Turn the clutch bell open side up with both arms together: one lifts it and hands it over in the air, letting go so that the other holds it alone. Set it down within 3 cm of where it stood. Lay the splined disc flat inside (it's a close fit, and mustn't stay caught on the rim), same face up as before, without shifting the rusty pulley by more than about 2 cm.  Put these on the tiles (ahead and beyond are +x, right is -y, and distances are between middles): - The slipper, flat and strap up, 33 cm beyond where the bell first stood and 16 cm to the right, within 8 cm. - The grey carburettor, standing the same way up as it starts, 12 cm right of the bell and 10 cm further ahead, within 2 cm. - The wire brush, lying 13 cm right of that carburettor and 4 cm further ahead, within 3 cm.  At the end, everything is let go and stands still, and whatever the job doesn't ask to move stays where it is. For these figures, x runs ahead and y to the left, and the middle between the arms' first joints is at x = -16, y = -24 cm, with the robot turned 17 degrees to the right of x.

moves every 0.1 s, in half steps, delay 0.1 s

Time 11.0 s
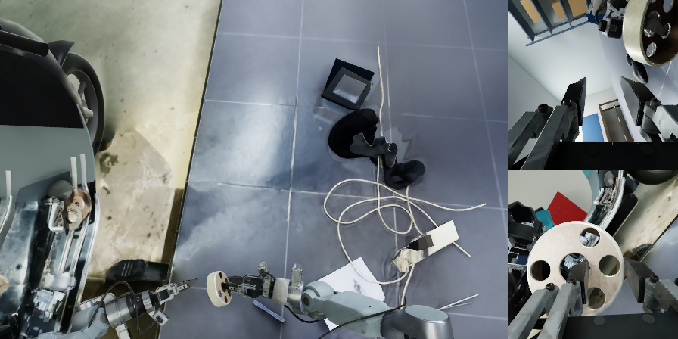C563 R470824315402507519517579559039e596754266 L457798309594505534485595527037e365736215

R518480507493506522490 L524498499504514498500
R517482509495506518490 L520498499502512498500
R516472507493504522490 L524498493502514498500
R516476507493504520490 L526498495504512496500
R510482505495504516490 L518498497502508498500
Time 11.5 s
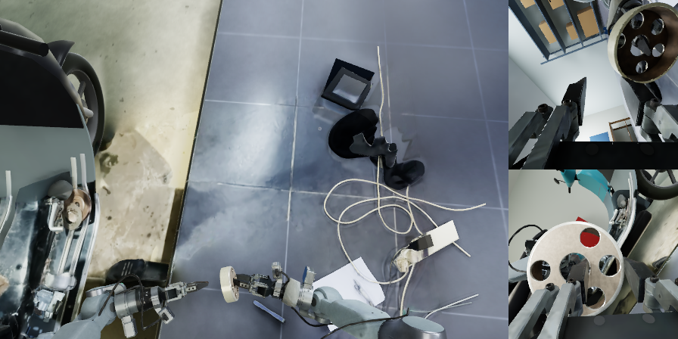C563 R477820317403491523505585553039e594758261 L463797307598502522491594532037e367741221

R506482504497502514490 L514500499500506498500
R506482502497502514490 L514498497502508498500
R508482506497504512490 L514500497502508498500e499500524
R506484504497502512490 L512500499502506498500e497498524
R506482502499502514490 L512500497502506498500
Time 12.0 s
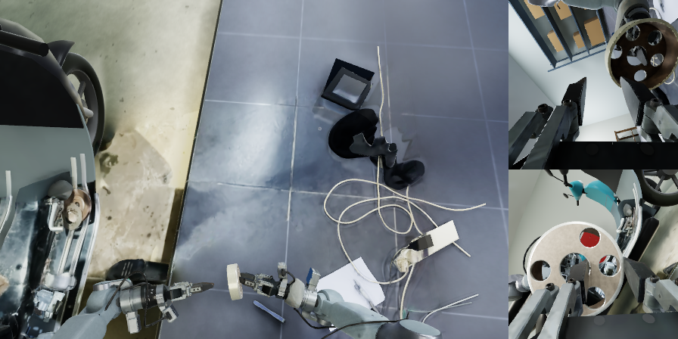C563 R480817317405483525498587550039e592760259 L466797306599500516494594533037e368743224

R504482504499502512490 L512500497502506500500
R500488502498502508490 L508498500
R498490502 L504496502
R496490498
R496490500
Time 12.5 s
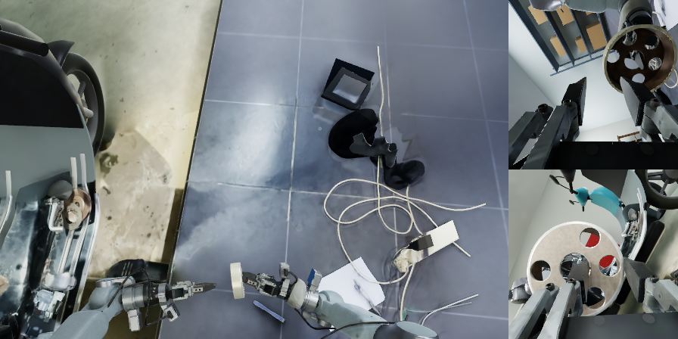C563 R481817318406479527495587549039e590761258 L468797306599500513495594534037e368744226

R496488500
R496488500
R494492500
R496494498
hold
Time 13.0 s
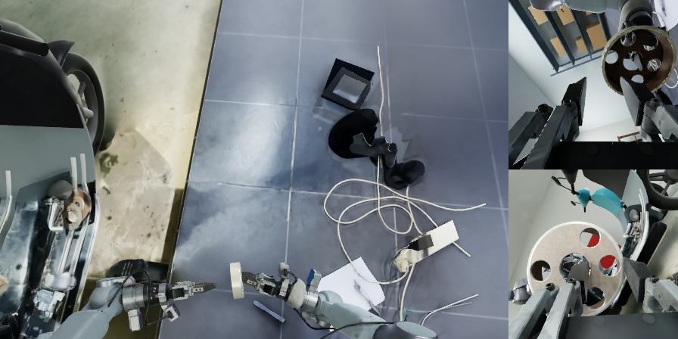C563 R480816318406478527494587549039e590762258 L468797306599500513495594534037e368744226

hold
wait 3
L518502501
L536504502498502500500
L544500500
L538500502502504500500
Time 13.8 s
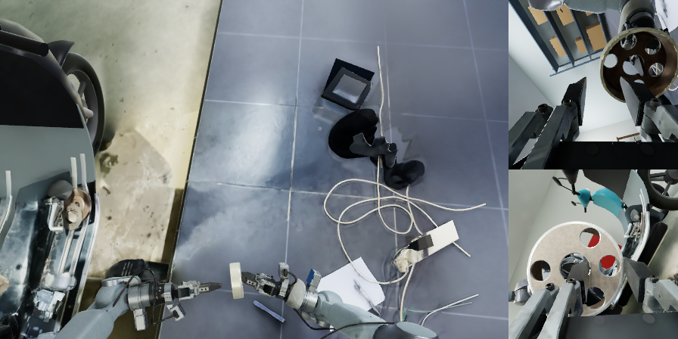C563 R480815318406477527493587550039e590762258 L474798306599501512495594533037e370746227

L532500500e503504518
L516500501e497496516
L512502499
L514502501
L516500501
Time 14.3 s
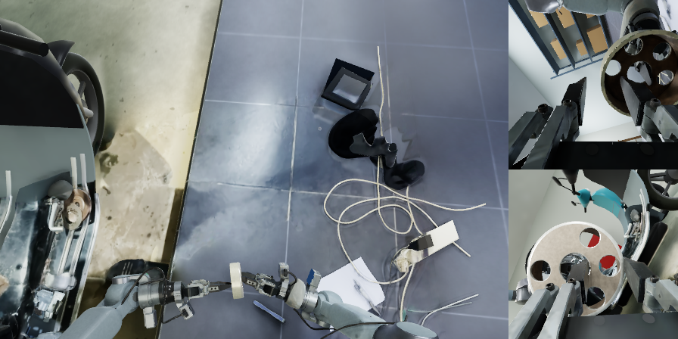C563 R480815318406477527493587550039e590762258 L479798306599501511496594534037e371747230

L514500501
L514500501e499496512
L514498501e497496512
L510500499
L504500500
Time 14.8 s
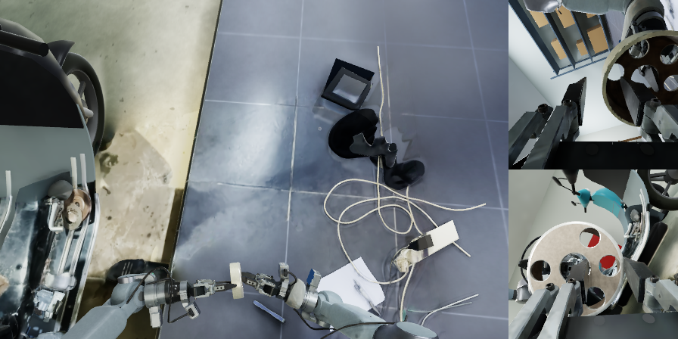C563 R480815318406477527493587550039e590762258 L483798307599500511496594534037e371748231

hold
hold
hold
L500500502500500500464
L500500500500500500464
L500500500500500500476
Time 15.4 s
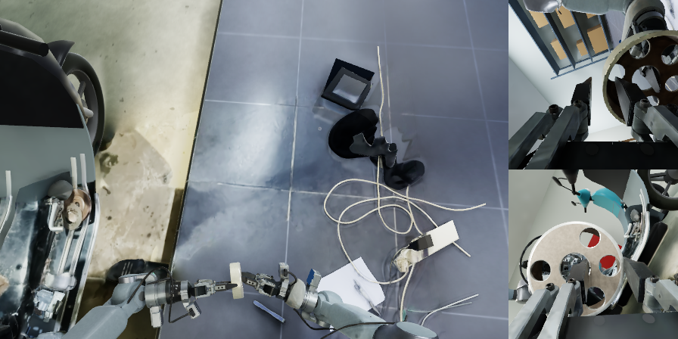C563 R480815318406477527493587550039e590762258 L483798307599500511496594534016e372748231

L500500500498500500495
hold
hold
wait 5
R500502502500500500518
R500502502500500500518
